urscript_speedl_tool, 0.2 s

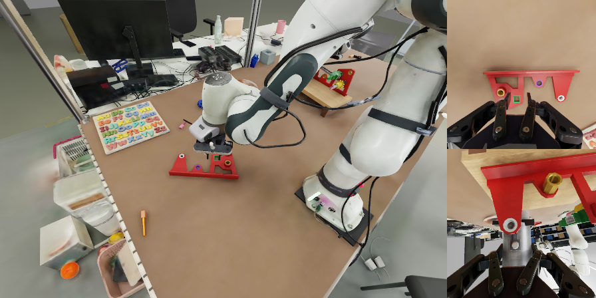R 592 445 1144, -76 36 -55, 54 -13 -83, 65. L 0 596 466, -2 100 4, -100 -2 4, 43. Camera 669, 5 76 65, 100 -7 0

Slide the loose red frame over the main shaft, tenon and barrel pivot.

speedl(in_tool([0.001, -0.002, 0.001, 0.00, 0.00, 0.00]), a=5) # right
rq_move(184) # right
speedl(in_tool([0.000, -0.002, -0.001, 0.02, 0.03, -0.01]), a=5) # left
rq_move(129) # left
